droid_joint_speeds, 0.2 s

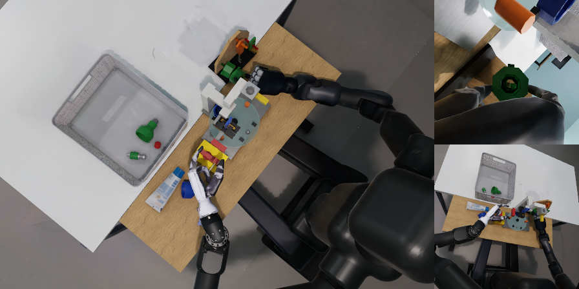R joints -18 -27 24 7 -94 5 -30, 499 -186 80, 85 25 -46, 18 69 70, 46, tips -30 90 162, -35 153 177, -32 94 110, -52 98 108, -68 101 103. L joints -41 52 -64 -24 -56 -4 36, 416 78 194, 0 -100 9, 100 0 0, 58, tips -7 102 161, -6 181 165, 9 105 109, 27 109 111, 48 115 108. Camera 356 140 1351, 6 -8 -99, -81 -59 0

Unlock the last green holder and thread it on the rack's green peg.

[0.00, 0.00, 0.00, 0.00, 0.00, 0.00, 0.00, 1.00, 0.000, 0.000, 0.000, 0.000, 0.000, 0.000, 0.000, 0.000, 0.000, 0.000, 0.000, 0.000, 0.000, 0.000, 0.000, 0.00, 0.00, 0.00, 0.00, 0.00, 0.00, 0.00, 0.01, 0.000, 0.000, 0.000, 0.000, 0.000, 0.000, 0.000, 0.000, 0.000, 0.000, 0.000, 0.000, 0.000, 0.000, 0.000]
